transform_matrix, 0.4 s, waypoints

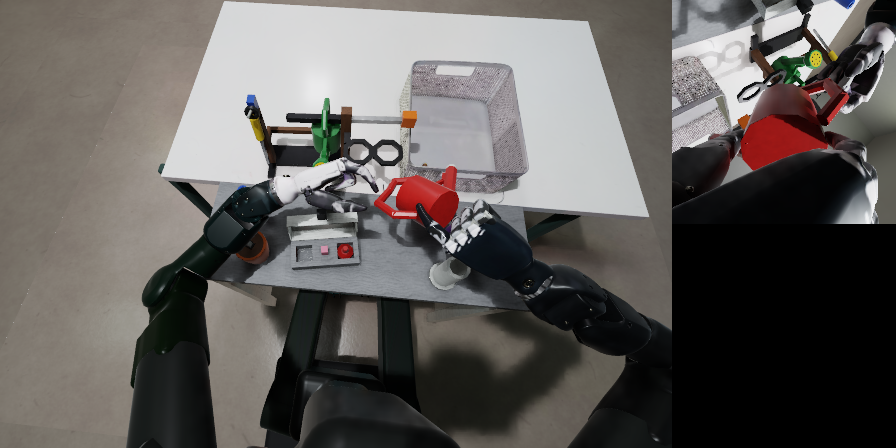R 382 -72 285, 72 56 -41, -26 77 58, 69, tips -15 66 176, -16 149 183, -23 96 122, -42 99 120, -60 102 115. L 392 35 275, -47 -88 -2, 76 -41 50, 27, tips -4 98 168, -6 145 179, 4 105 117, 24 109 118, 42 111 116. Camera 171 60 717, 36 6 -93, 13 -99 -1
right matrix: -0.645 -0.263 0.718 0.382 0.309 0.769 0.560 -0.072 -0.699 0.583 -0.414 0.285; gripper: 0.069; thumb: -0.015 0.066 0.176; index: -0.016 0.149 0.183; middle: -0.023 0.096 0.122; ring: -0.042 0.099 0.120; little: -0.060 0.102 0.115
left matrix: 0.449 0.762 -0.465 0.392 -0.215 -0.414 -0.885 0.035 -0.867 0.498 -0.022 0.275; gripper: 0.027; thumb: -0.004 0.098 0.168; index: -0.006 0.145 0.179; middle: 0.004 0.105 0.117; ring: 0.024 0.109 0.118; little: 0.042 0.111 0.116

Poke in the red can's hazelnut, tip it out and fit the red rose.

right matrix: -0.641 -0.261 0.722 0.383 0.321 0.764 0.560 -0.072 -0.698 0.591 -0.406 0.287; gripper: 0.023
left matrix: 0.388 0.821 -0.418 0.402 -0.190 -0.372 -0.908 0.055 -0.902 0.432 0.012 0.271; gripper: 0.035; index: -0.006 0.144 0.179
